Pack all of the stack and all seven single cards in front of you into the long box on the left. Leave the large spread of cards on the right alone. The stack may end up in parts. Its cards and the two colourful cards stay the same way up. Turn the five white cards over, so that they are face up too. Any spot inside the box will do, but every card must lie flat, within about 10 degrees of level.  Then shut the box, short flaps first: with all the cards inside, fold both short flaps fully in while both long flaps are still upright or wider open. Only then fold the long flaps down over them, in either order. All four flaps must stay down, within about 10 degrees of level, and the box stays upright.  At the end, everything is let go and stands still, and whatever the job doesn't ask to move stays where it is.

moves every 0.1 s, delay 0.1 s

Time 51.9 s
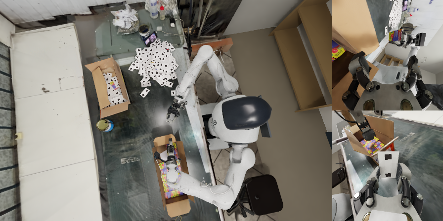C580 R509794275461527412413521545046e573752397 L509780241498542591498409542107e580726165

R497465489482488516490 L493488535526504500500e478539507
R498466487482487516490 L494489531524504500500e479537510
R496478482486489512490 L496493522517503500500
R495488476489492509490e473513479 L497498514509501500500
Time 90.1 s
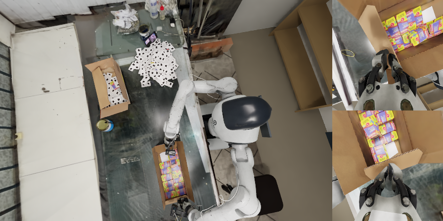C580 R507804223489579440401498515000e539765334 L528800136464592517518490598000e600703168

R501518485503499500500 L493520513498504496500
R501516490503499500500 L496518509498503496500
R500514494503499500500 L497515506498502497500e498509493
R500514494503499501500 L496514504498502497500e501509491
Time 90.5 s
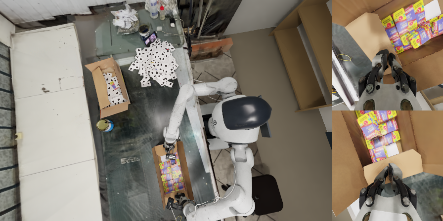C580 R507811217490582443401497513000e540765326 L525808141470594515522492597000e595706168

R499512496 L496510504
R501510497501499500500 L497508502499502499500
R500506499 L499505500
R501504500 L501503501
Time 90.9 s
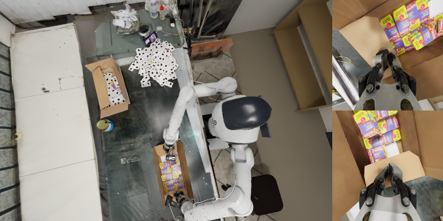C580 R506814216490582444401496512000e540766324 L524811142472595514524493597000e595708166

R501504500 L502503501
R501504500 L502503501
R501504500 L502503501
R501504501 L502503501
R501504501 L502503501
R501504501 L502503501
R501504501 L502503501
R501504501 L502503501
R501504501 L502503501
R501504501 L502503501
R501504501 L502503501
R501491501 L502489501
R501478501 L502475501
R503455500 L495451502
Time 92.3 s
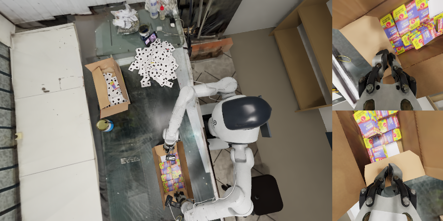C580 R506813216490583445401496512000e540764324 L524809142473595514524492597000e595707167

R506440500 L491437503499499501500e521483504
R519441507497502502500 L470444512497493501500e506487511
R532447514495505503500 L450457525496487501500
R545465517495505503500 L441472525495487499500
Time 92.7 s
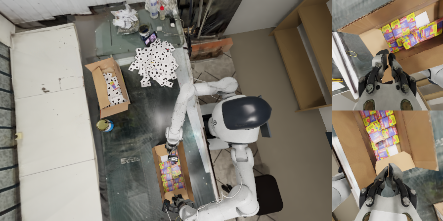C580 R512793219488582444401496516000e539757327 L516788145472596510515494599000e597702171

R554478514496504503500 L438482520495488498500
R560496510497502502500 L435492511495489498500
R561505507497501502500 L431498506495490499500e442551513
R560514506497501502500 L443514502496491499500e449561510
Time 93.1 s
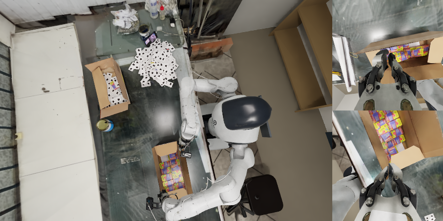C580 R533786224481578441403495524000e539757337 L490780152474597498496500600000e579709181

R560517506497502502500e500502503 L453527504498492500500
R535527504e500506502 L477534501498496500500
R510535501 L494536501
R495535500 L504524500
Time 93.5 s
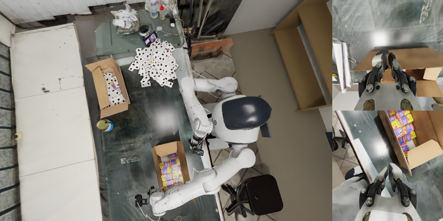C580 R550795225478576439404493526000e539759338 L475790153474596493487504599000e564729184

R494531499 L503515500
R493520499 L501505499
R494513500 L501502499
R497505500
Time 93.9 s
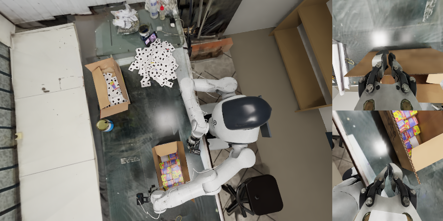C580 R548805224478576439404493526000e539765340 L476796154475597493487503599000e565728184

R498501500
R499499500
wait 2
R494498498 L506499501
R488498497 L512499503
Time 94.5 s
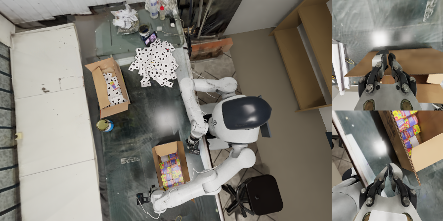C580 R547806224478576439404493526000e540765340 L476796153475596493487504599000e566727184

R479496495 L521498505501501499500
R473494494 L528498507501501498500
R471489493501501499500 L530499507501501497500
R473486493 L530501508501502497500
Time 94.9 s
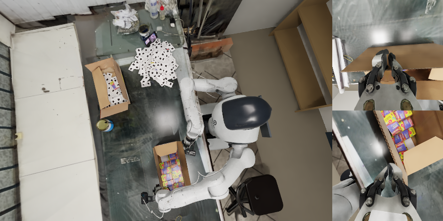C580 R539805223479577439404494526000e539765339 L485796155476597494488504599000e572716183

R472487493501500500500 L530504507500502498500
R471492493502500499500 L530505507500502498500
R471498492503500499500e500501486 L529509507500502497500
R471502492e500503485 L527512507501502497500e516490491
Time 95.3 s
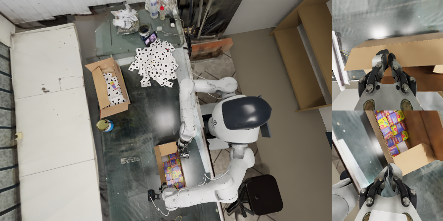C580 R527802220480579441403494525000e539762336 L496798158479598494491504600000e579708182

R474510492502500498500 L524518506501502497500e512496490
R475515493503500498500 L519521507501502498500
R482518494504500498500 L514519506
R487518496503500498500 L510516503500501498500
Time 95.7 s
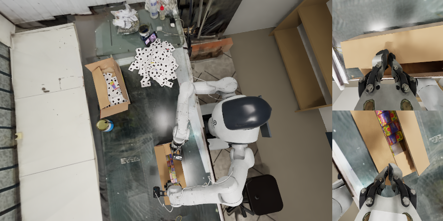C580 R517806217482581444403495524000e539763330 L505805160482598495494504600000e583706179

R492517497 L506515501
R495516498502500499500 L504516501501501498500
R498513498 L504514501
R499509498 L502510501500501498500
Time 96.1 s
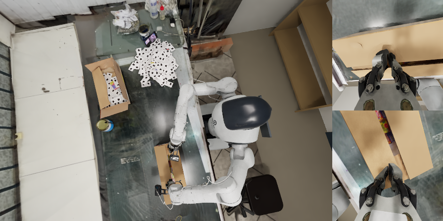C580 R513812216483583447403496524000e540765327 L508811160484599495495504600000e582707179

R500505499 L500505501
R501502499 L499502501
R501502500
R501502500
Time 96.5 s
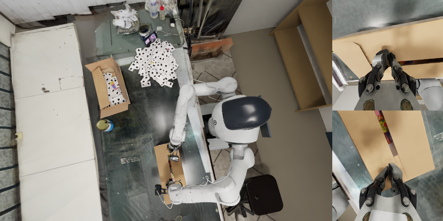C580 R513814216483583447403496524000e540765327 L508813160485599495495504600000e581708179

R501502500
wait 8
R501487501 L501486500
R501473501 L501471501
R503453511500500500540 L502451501500500501540
R506443522500500501540 L506440501500500501540
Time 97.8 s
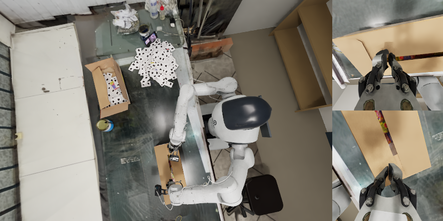C580 R514808218484584448403496524005e540762327 L509805161486599496496504600005e584705180

R502453520499500501540 L504451500500500502540
R501468513499500501540 L502468500500500502540e517491496
R501485507499500501540 L502486500500500501540e509497495
R500492502499500501533 L499495501500499501533
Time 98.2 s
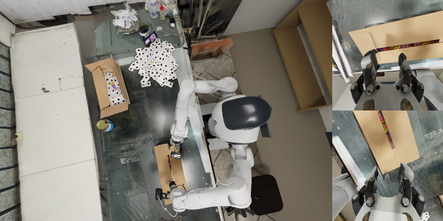C580 R515793224484584448403496524065e539756332 L511789161485599496497504600064e591699180

R500496501500500500517 L500499500500499500518
R500497500500500500506 L500500500500500500507
R500497500
R500496500
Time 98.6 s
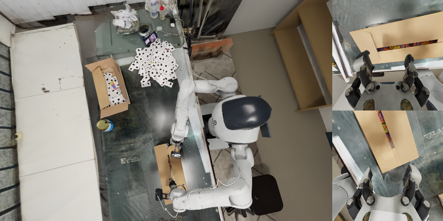C580 R515793225484584448403496524090e539756333 L510788161485599495496504600089e592699180

R500497500
hold
hold
hold
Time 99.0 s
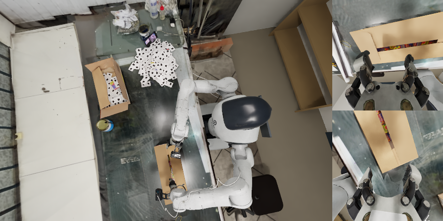C580 R515792225483584448403496524090e539755333 L510788161485599495496504600089e592699180

hold
hold
hold
hold
